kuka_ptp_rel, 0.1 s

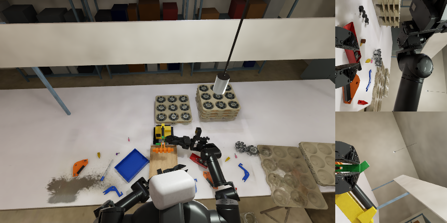R joints -28 -19 14 -84 -46 29 67, 509 -2 292, 12 97 23, 92 -2 -40, 15. L joints -15 29 -58 -89 28 -18 -19, 368 -132 108, 35 -94 2, -94 -35 4, 25. Camera -57 16 1258, 64 -3 -77, -5 -100 0

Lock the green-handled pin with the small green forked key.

R: PTP_REL {A1 0.14, A2 0.00, A3 0.03, A4 0.05, A5 0.06, A6 -0.17, A7 0.08}
R: GRIP(0.0)
L: GRIP(25.0)
